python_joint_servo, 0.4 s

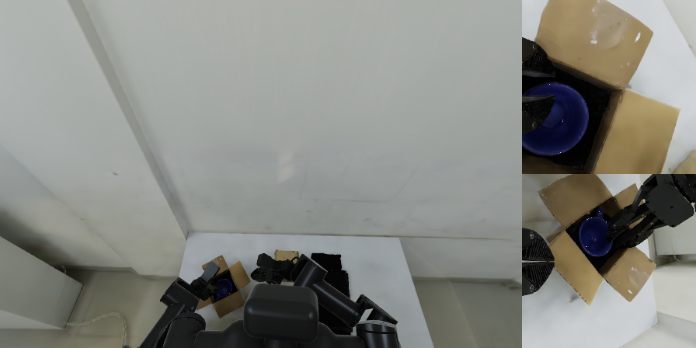R joints -20 -26 53 -117 -2 56 36, 336 81 183, 13 66 -74, 98 -18 1, 0. L joints 20 40 -9 -122 12 58 -17, 321 268 90, 40 -22 -89, -58 -81 -6, 20. Camera -54 39 1388, 63 2 -78, 3 -100 0
right.servo_j([-0.355, -0.451, 0.931, -2.041, -0.029, 0.983, 0.633])
right.gripper.move(0.000)
left.servo_j([0.344, 0.702, -0.160, -2.126, 0.208, 1.006, -0.295])
left.gripper.move(0.020)

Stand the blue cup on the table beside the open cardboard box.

left.servo_j([0.279, 0.670, -0.226, -2.027, 0.181, 0.961, -0.289])
left.gripper.move(0.000)
